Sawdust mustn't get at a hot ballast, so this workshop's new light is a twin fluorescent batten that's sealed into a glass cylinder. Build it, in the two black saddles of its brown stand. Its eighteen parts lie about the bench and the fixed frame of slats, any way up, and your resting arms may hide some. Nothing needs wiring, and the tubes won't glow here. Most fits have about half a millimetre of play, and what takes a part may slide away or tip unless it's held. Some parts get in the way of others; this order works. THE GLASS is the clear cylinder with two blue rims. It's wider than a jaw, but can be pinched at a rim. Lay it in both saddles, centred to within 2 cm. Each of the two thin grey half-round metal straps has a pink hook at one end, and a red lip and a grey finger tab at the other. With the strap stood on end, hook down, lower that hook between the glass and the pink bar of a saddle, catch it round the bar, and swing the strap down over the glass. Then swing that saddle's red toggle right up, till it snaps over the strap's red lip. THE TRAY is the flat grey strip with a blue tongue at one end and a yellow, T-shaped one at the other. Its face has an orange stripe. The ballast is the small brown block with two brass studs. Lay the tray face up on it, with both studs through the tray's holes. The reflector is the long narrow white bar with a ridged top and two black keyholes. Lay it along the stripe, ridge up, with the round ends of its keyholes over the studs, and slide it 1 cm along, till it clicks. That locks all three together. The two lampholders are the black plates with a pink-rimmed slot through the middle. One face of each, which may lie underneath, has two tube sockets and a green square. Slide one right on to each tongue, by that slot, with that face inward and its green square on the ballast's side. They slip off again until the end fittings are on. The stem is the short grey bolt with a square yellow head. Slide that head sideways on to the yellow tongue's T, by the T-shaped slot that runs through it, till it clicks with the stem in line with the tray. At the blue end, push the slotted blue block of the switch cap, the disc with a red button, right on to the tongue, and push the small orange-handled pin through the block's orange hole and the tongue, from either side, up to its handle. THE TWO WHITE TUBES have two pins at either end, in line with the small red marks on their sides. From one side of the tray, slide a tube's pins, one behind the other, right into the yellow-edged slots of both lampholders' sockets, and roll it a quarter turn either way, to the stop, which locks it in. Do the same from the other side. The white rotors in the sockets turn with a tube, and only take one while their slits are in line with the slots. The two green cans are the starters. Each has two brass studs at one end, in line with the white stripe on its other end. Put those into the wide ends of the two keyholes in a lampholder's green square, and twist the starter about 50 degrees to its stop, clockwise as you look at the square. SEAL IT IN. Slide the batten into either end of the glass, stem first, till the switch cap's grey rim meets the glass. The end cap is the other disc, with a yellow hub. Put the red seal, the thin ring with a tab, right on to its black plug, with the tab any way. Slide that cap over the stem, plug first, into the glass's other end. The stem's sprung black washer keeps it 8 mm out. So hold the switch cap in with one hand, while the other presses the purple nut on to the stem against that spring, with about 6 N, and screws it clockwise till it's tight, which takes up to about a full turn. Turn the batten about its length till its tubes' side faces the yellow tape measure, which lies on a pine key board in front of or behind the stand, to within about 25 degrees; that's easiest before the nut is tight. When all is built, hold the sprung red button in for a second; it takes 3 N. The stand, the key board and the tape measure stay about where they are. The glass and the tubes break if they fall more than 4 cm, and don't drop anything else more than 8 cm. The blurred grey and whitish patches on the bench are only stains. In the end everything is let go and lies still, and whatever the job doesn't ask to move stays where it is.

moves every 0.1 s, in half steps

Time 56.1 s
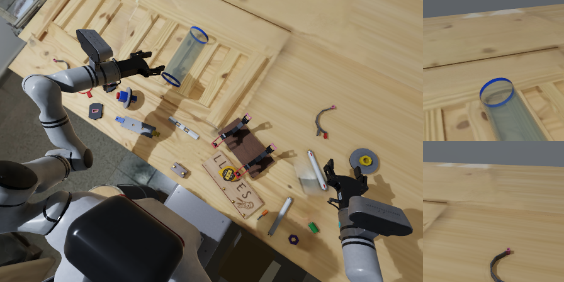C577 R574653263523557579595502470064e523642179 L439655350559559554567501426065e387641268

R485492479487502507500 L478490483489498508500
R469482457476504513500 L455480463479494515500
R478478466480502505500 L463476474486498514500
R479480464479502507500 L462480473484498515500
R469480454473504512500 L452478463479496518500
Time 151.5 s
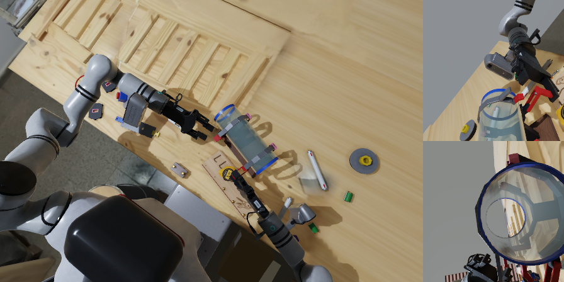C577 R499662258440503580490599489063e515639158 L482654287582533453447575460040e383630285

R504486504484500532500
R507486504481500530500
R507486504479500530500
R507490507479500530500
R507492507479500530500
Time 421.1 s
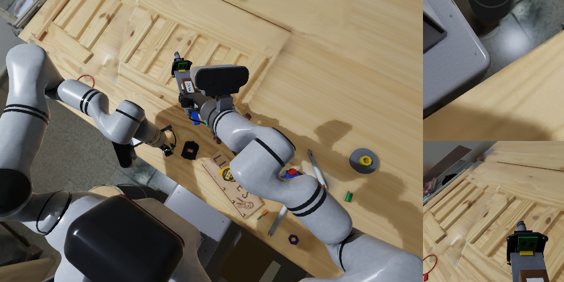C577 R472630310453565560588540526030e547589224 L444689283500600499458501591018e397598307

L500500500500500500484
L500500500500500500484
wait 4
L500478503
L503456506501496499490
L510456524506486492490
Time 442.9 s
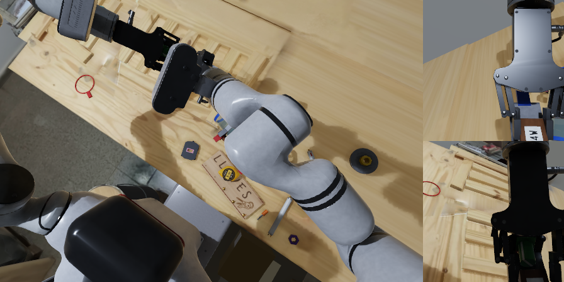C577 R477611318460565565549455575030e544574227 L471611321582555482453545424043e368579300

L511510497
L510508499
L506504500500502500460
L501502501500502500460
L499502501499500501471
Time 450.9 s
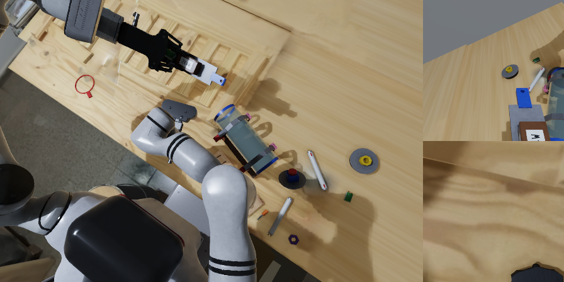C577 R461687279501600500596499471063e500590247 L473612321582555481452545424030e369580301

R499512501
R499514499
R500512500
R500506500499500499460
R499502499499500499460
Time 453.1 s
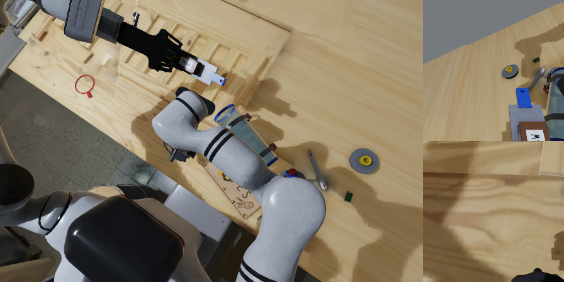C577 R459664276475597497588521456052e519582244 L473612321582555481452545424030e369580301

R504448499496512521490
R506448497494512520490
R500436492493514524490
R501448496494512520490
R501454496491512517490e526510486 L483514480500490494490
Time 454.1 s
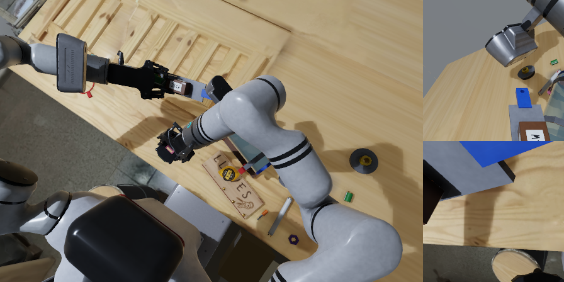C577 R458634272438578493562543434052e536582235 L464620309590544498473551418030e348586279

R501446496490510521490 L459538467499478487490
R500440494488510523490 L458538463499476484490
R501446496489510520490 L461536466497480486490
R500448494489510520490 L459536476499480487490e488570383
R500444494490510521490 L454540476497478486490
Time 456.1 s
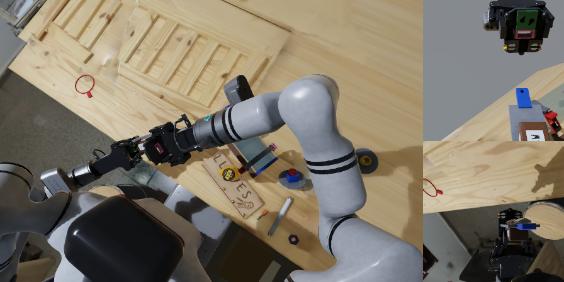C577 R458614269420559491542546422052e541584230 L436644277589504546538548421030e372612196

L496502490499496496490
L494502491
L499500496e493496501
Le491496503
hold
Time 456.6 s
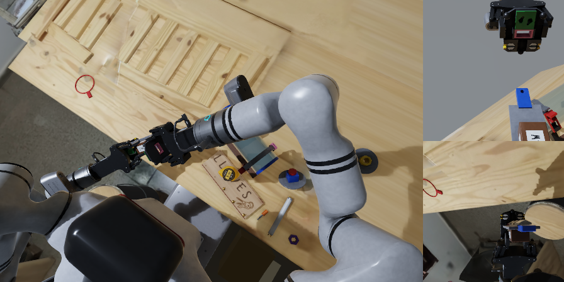C577 R458614269420559491542546422052e541584230 L435645276588503547540548422030e372611196

hold
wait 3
R503516511
R505532523
R507542524
R505540523497498503490
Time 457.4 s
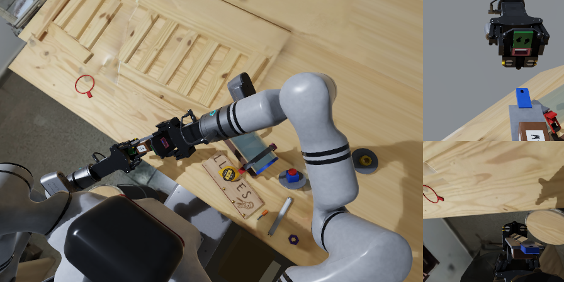C577 R459620274419558492542547422052e539586232 L436645276588503547540547422030e372611196

R503538520
R501534516
R501526513
R499516507
R499512504
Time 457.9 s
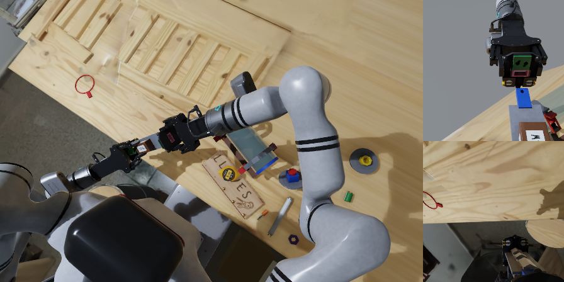C577 R460626278419557491542547422052e536589234 L436645276588503547540547422030e372611196

R500514506
R500516506
R499514504
R499514504
R500514506
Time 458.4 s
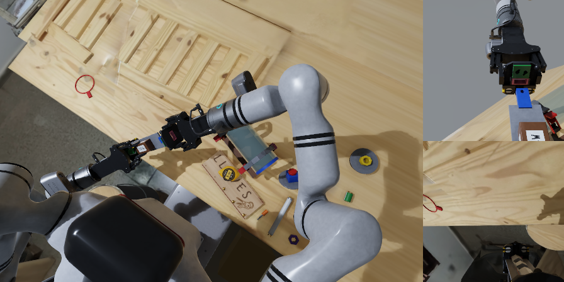C577 R461629280419557491542547422052e534590236 L436645276588503547540547422030e372611196

R499512504
R497508500
R497504497
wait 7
R494502500
R490504498501498499490
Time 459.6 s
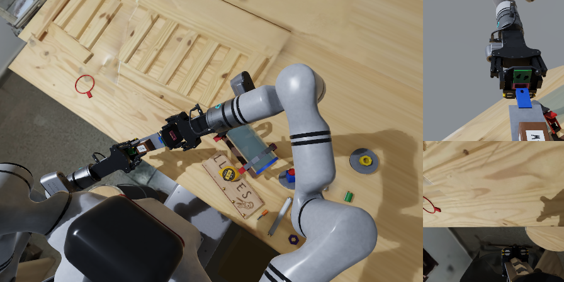C577 R460630280419558490542547422052e533590236 L436645276588503547540547422030e372611196

R493504499
hold
hold
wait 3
R497502500
R497504500
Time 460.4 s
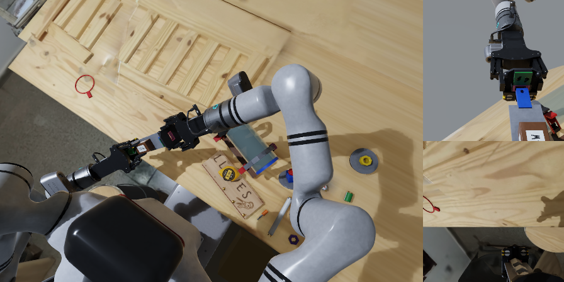C577 R459631280419558490543547423052e533590236 L436645276588503547540547422030e372611196

R497504500
R497504500
R496504499
R496504499
R497504500
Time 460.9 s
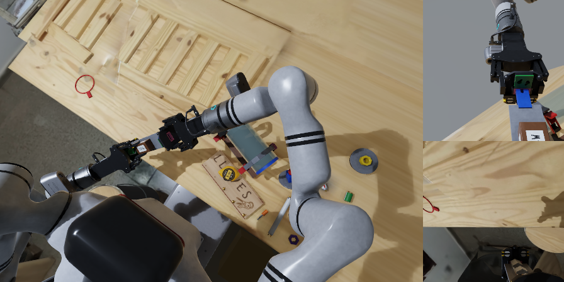C577 R458632280419558490543547423052e533591236 L436645276588503547540547422030e372611196

hold
hold
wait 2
R497502500
R494504500
R493506499
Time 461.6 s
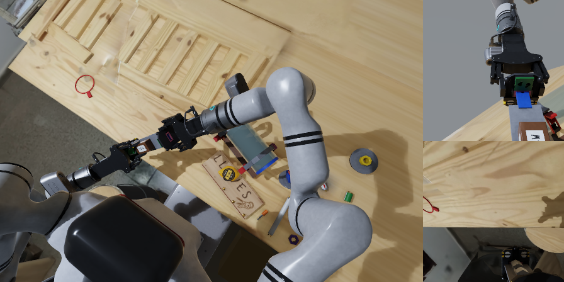C577 R457633280419558490543547423052e533592237 L436645276588503547540547422030e372611196

R493506499
R493504499
R493504499
R493506499
R492506500
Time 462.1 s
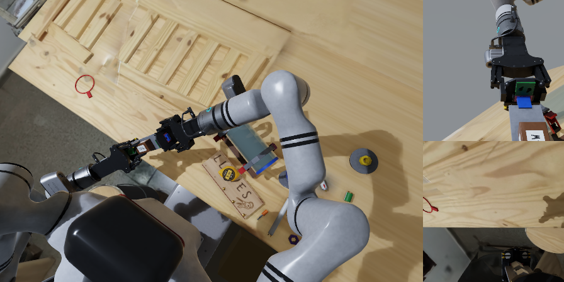C577 R456634280419558490543547423052e532593237 L436645276588503547540547422030e372611196

R492506500
R492506497
R493504499
R493504499
R494504500
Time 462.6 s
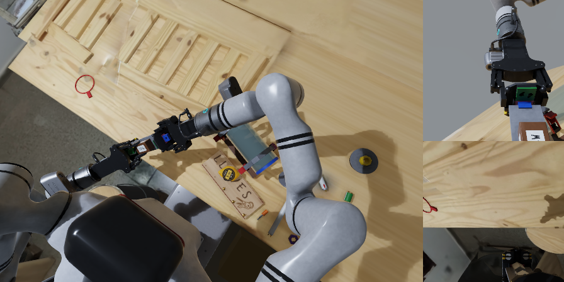C577 R454635279419558490543547423052e532594237 L436645276588503547540547422030e372611196

R496504499
R496504499
R494504500
R496502499
hold
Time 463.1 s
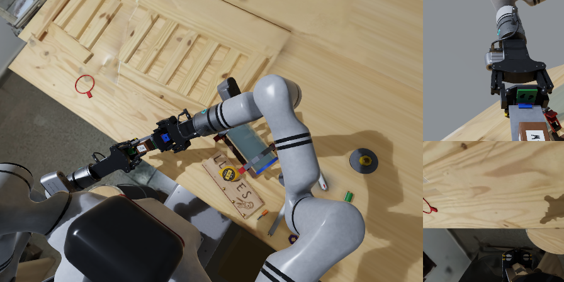C577 R453636279419558491543547423052e532594237 L435645276588503547540547422030e372611196

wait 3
R501500499
R503498497
R501498499499500501514
R500498500500500500510
R500498500500500500508
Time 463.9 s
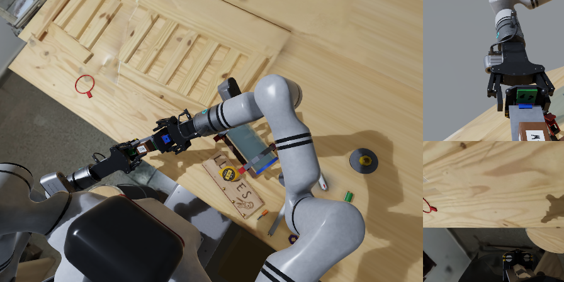C577 R453636279419558490543547423060e532594237 L436644275589503546540547421030e372611196

L497504503
L497504503
L497502503
L497502503
L497502503
L497502503
L497502503
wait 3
R520486503
R541470505
R552464499507492490483
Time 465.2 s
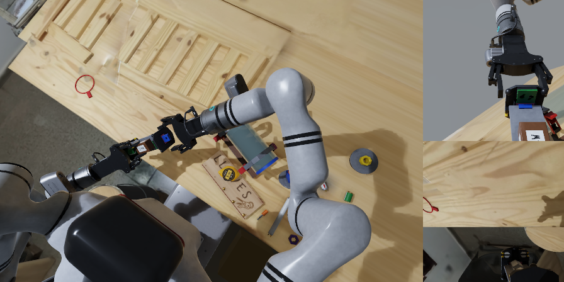C577 R459632279420559490544547423058e533591236 L436645276588503547540548422030e372611196

R552466488513484482483
R557476481516482479490
R565488478517480478500
R548494483511486483500
R548502483509488486500
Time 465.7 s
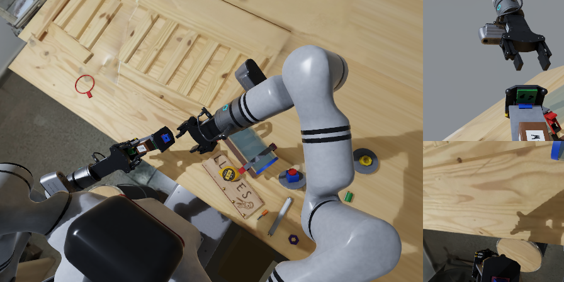C577 R472627275432572486562547437045e535581236 L436645276588503547540548422030e372611196

R561510476510484485500
R565510475509484483500
R565514475507486485500
R568520475507486485500
R570522474507486485500
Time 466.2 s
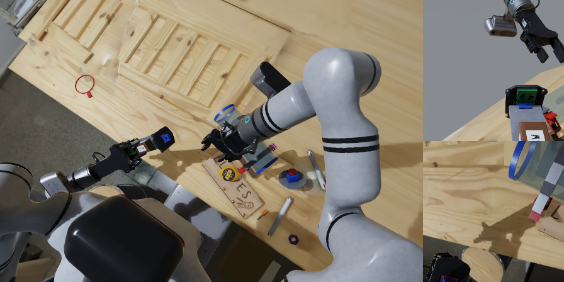C577 R489631268445582484577542452045e539577232 L436645276588503547540547422030e372611196

R544514482504490490500
R543514483504490490500
R557522478506486489500
R568526475506486486500
R545516483503492492500
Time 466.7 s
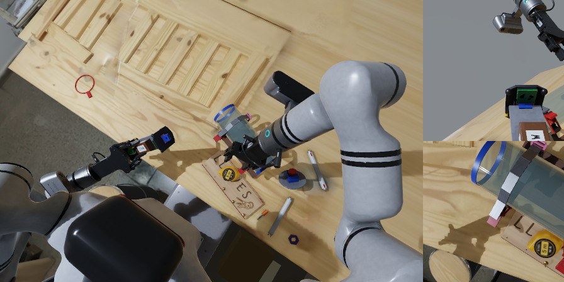C577 R502635263455588482586536463045e544577228 L436645276588503547540547422030e372611196

R543516483503492492500
R557524478504488487500
R567528474503486486500
R544518482503490492500
R541518482503490492500
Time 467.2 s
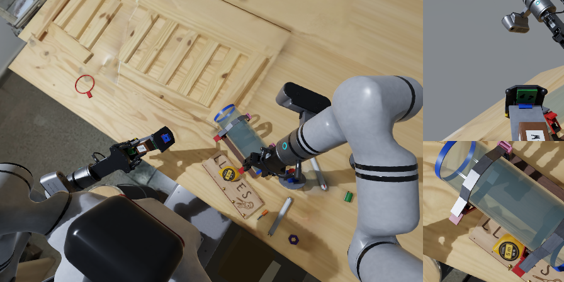C577 R514640258465592481592530474045e547577223 L436645276588503547540547422030e372611196

R554526478503486489500e517490478
R565532475503486486500e517490475
R541518485503492492500
R541520485502490490500
R553530479502484487500
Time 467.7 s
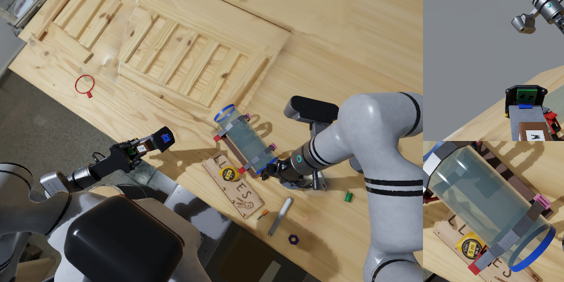C577 R527646253477595480597521487045e551576219 L436645276588503547540547422030e372611196

R562536475503484486500
R540524483503490492500
R538528485500488492500
R547538482500482489500
R547540479500484486500
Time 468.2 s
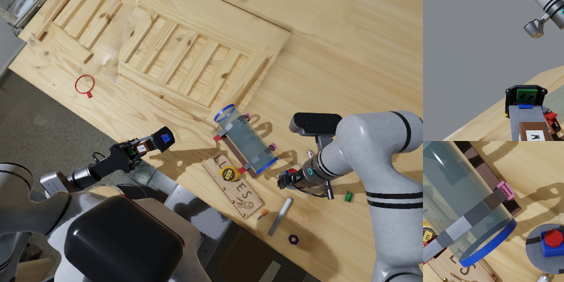C577 R539654249489597479599511501045e553578214 L436645276588503547540547422030e372611196

R531528486500488489500
R524526490500490492500
R521526493499490493500
R518524490499490493500
R511520494500492494500
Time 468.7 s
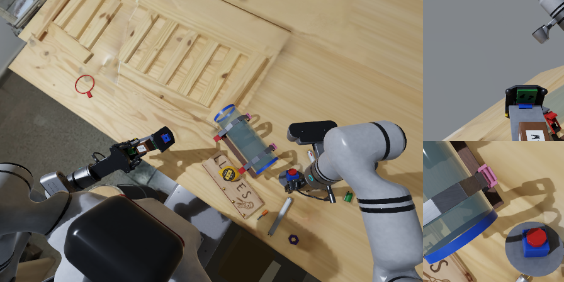C577 R545660247499598479600503509045e554580213 L436645276588503547540547422030e372611196

R510518493500494497500
R509516494500494497500
R509514494499494496500
R507512496500494497500
R507514496500494497500
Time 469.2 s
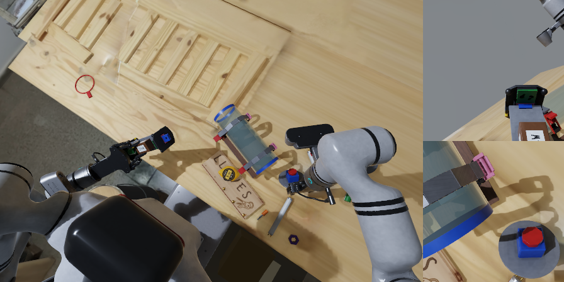C577 R547663246502598479599501514045e555581212 L436645276588503547540547422030e372611196

R507512496
R503506497
R499504499
R499504499
R499504499
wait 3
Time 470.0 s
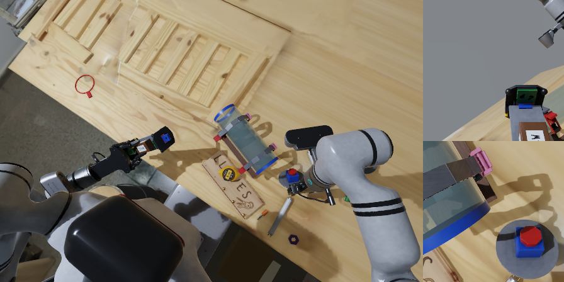C577 R548665245504598479599500515045e555582212 L436645276588503547540547422030e372611196

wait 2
R496514527
R492528552
R488522548
R491522540499500499500
R494526537
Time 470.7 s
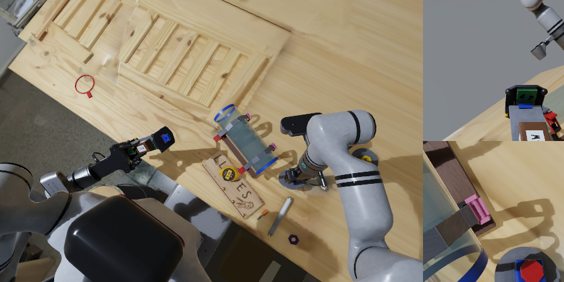C577 R547670255504597478599499515045e550585221 L436645276588503547540547422030e372611196

R491524531
R494524517
R499524507
R499522501
R500512500
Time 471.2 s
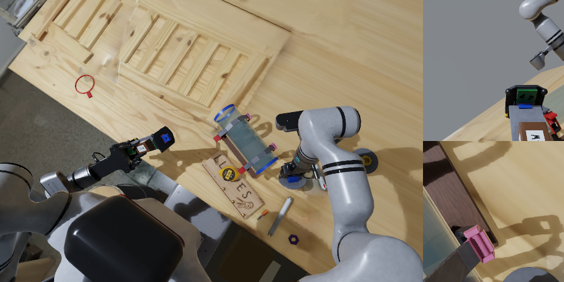C577 R546676258504597478599499515045e547589225 L436645276588503547540547422030e372611196

R501510499
R501512499
R500514497
R500512497
R501512496
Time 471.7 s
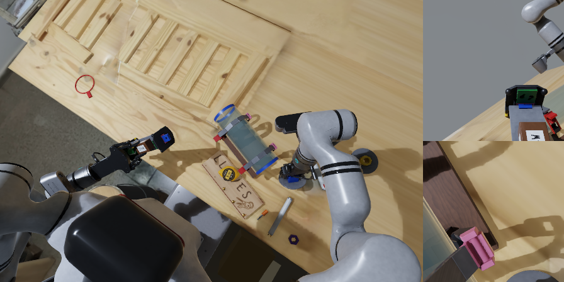C577 R546679258504597478599499515045e547590224 L436645276588503547540547422030e372611196

R500510497
R499506499499502501460
R500502500500502500460
R500500500500500500468
R500498500500500500469
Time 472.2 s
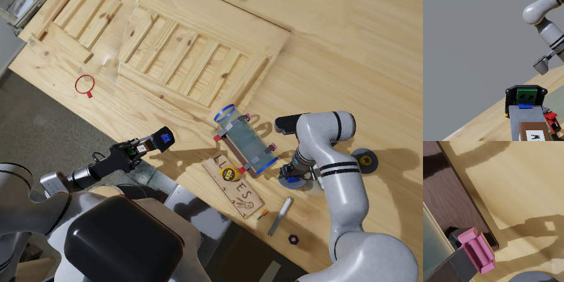C577 R546680257504597478599499515032e547591224 L436645276588503547540547422030e372611196

R500498500500502500469
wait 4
R499474499 L513498493496496496490
R499450496501502501490 L526494486492494494490
R489440489506510503490 L527492488490496496490
R479440476506516503490 L521494490492496497490
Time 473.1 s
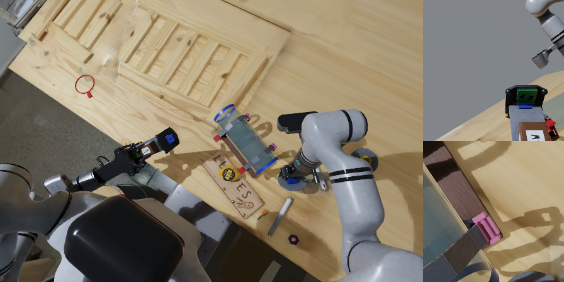C577 R544671255501598479600501509032e549586221 L440644273587503549544541420030e375609193

R476444470504516504490 L520496492493496499490
R473446476506518506490 L513498496e497484494
R468444479506518506490 Le487490501
R463442480506518506490
R479464487504512504490
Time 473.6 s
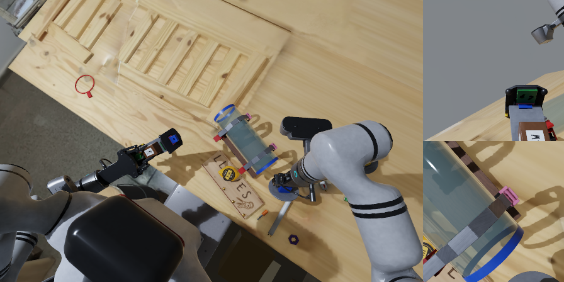C577 R535658250494598484600505494032e554579213 L442644273586504550545539420030e376606191

R477466491503510503490e506494489
R462454493503516506490e504490490
R455446494504516507490
R475464497503510503490 Le487494504
R470464501504510504490 Le487494504
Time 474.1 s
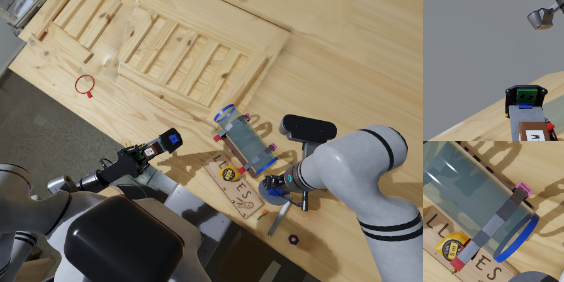C577 R526647248487598488597510480032e555575210 L442643273586504550545539420030e375606192

R459454501503516506490
R452446502504516507490
R469466503504510504490
R469468505503510506490
R458456508501516507490
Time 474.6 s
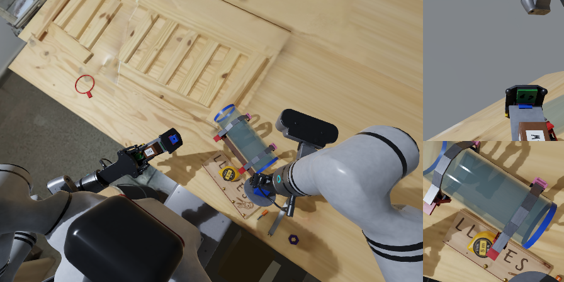C577 R516636249480598492593516467032e554570210 L442643273586504550545539420030e374605192

R448448509504516507490
R467466507503508503490
R467468510501508504490
R455458511501516507490
R445450512503516509490
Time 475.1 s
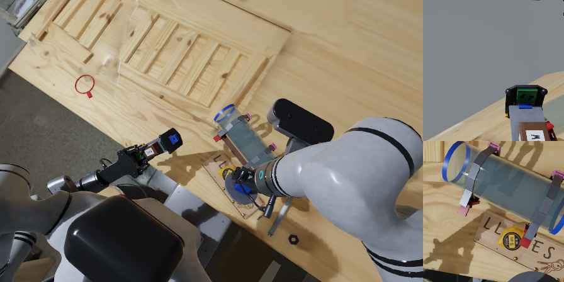C577 R504626251474597496587521455032e551565213 L442643273586504550545539420030e374605192

R467468510503510506490 Le490496504
R466468514503510506490 Le490496504
R455458517501516507490
R445452518504516510490
R465470512501510507490
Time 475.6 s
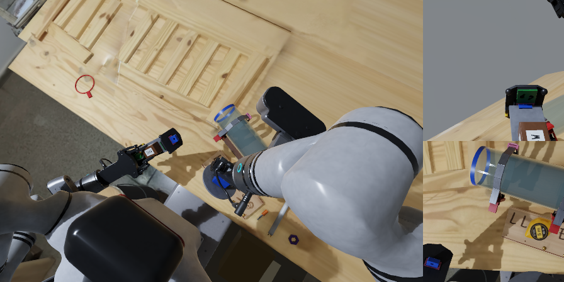C577 R494616254468595501578527444032e548560215 L442643273586504550545539420030e373605192

R464472518501512507490
R452466525500520511490
R442458526501518513490
R466476517501510507490
R467484524500512508490
